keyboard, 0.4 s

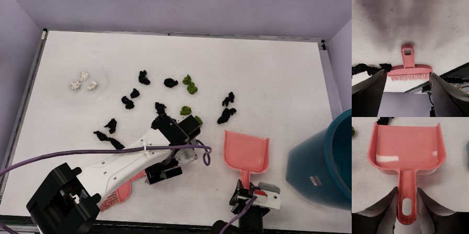R 202 675 35, 19 36 91, 98 0 -21, 25. L -88 714 83, -19 97 -14, 36 -6 -93, 65. Camera 763, 0 94 34, 100 -1 0

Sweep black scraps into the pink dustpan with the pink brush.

R> x25 L> w1
